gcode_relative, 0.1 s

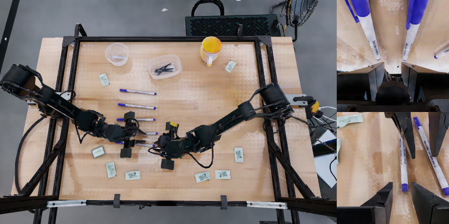R -149 39 29, 8 76 -64, 99 -11 0, 20. L -115 94 31, -2 -78 -62, 100 -3 2, 23. Camera -309 -17 972, 31 1 -95, 1 -100 -1

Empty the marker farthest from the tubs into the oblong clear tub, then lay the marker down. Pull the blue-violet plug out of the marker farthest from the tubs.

T1 G91 G1 X0.0 Y0.0 Z0.0 A0.0 B0.0 C0.0 S20.7
T2 G91 G1 X-0.2 Y0.5 Z0.2 A0.1 B-0.3 C0.0 S24.3
